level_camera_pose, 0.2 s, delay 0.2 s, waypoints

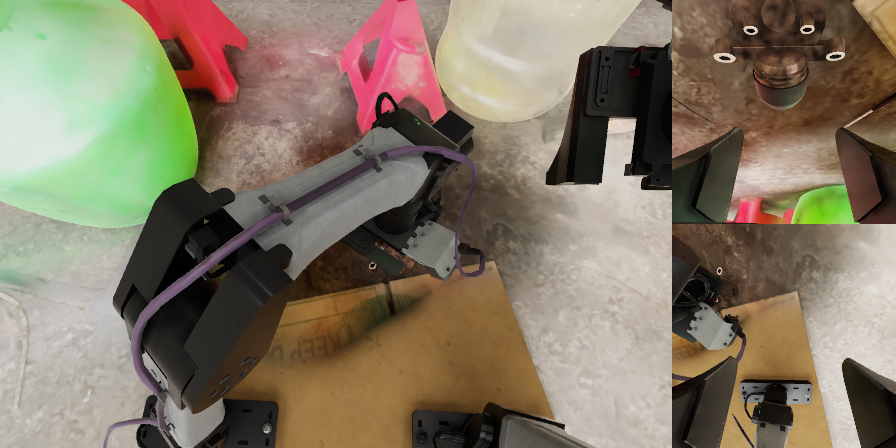R 248 303 177, 1 89 46, 100 3 -6, 87. L 40 549 224, -1 100 -1, -60 -1 -80, 76. Camera 629, -2 92 39, 100 2 0
R562576294501589546600503494087 L510637306499600499440499420076

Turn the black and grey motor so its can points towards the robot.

L512653306499600499441499419076
